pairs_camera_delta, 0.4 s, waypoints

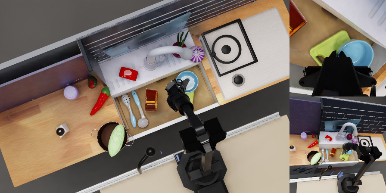R 125 -24 1307, 20 -4 98, 58 -80 -15, 5. Camera 1278, -1 -8 -100

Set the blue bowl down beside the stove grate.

position x=+3 y=+5 z=-15 rotation rx=-0.5 ry=+0.4 rz=+0.8 grip=-5
